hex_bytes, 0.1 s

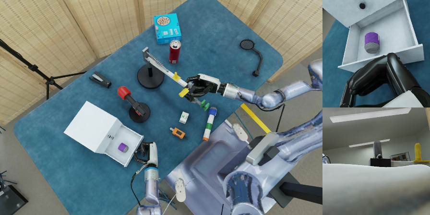R 121 701 288, -77 -47 -44, -58 21 79, 43, tips -25 91 118, -43 123 140, -31 76 72, -48 78 65, -63 79 55. L -121 890 53, -81 59 7, 43 50 75, 12, tips 8 97 108, 30 108 136, 29 79 84, 44 75 72, 59 76 62. Camera 920, 0 96 30, 100 0 0

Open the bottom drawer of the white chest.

80080080080080080087B800800800800800800800800800800800800800800800800800800800800800FFF800800800800800800800800800800800800800800800
